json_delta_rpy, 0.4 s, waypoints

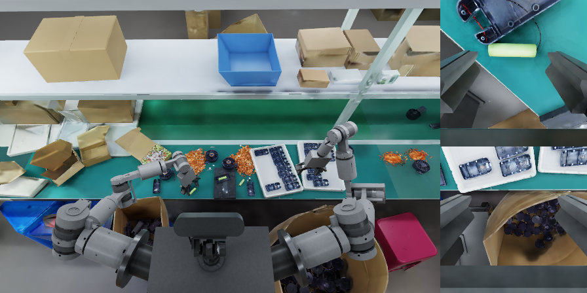R 407 -469 296, 2 2 -100, -2 -100 -2, 74. L 431 150 32, -12 -13 -98, 76 -64 -1, 65. Camera -162 -30 1439, 54 1 -84, 0 -100 -1

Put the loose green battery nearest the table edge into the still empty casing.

{"right": {"position": {"x": 1.0, "y": -2.0, "z": 1.0}}, "left": {"position": {"x": -0.2, "y": -0.2, "z": -17.9}, "rotation": {"roll": 0.0, "pitch": -0.2, "yaw": -0.3}, "grip": 0.90}}
